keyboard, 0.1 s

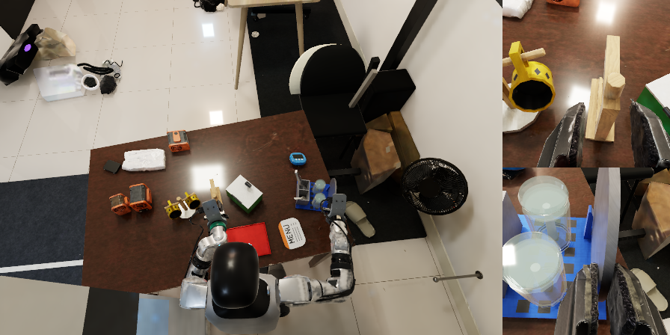R 322 1047 376, 12 47 88, 99 0 -14, 6. L -159 997 351, -23 39 89, 97 0 25, 34. Camera 1135, -1 89 46, 100 1 0

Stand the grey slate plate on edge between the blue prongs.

R> x6 L> z2
